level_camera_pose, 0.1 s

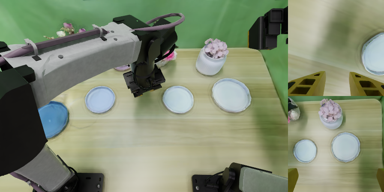R 285 269 276, 0 88 48, 100 1 -1, 94. L 0 473 277, 4 99 11, 93 -8 35, 27. Camera 584, -1 88 48, 100 1 0
R571567319500588548600501499094 L500618319504599511593492535027

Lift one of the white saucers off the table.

L515628319510599505587489548026
